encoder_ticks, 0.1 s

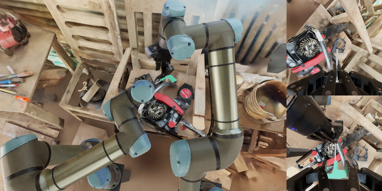R joints 108 -62 28 -48 -81 72, 503 51 493, -18 12 -98, 80 59 -7, 46. L joints 37 -107 101 -99 -65 3, 450 107 410, 47 7 -88, 68 60 42, 4. Camera 73 -1 1198, 39 14 -91, 18 -98 -8
3277,1339,2365,1499,1129,2866,46,2465,831,3196,924,1303,2078,4

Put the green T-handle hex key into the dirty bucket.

3277,1334,2379,1489,1130,2867,46,2465,831,3196,924,1303,2078,0
